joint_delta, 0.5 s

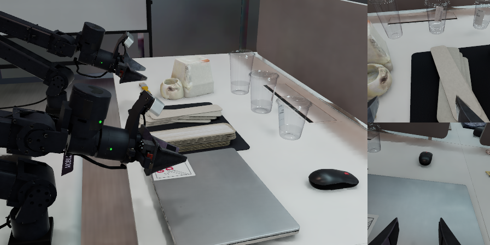R joints 8 24 8 1 4 -5, 262 -272 132, 95 8 -31, 11 -99 10, 41. L joints -13 28 9 -1 -10 1, 263 270 130, 93 -5 -36, -7 -100 -5, 80. Camera 143 -899 475, 19 90 -40, 98 -21 0

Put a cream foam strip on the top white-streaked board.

R546823743354537567498 L451840749377456382499
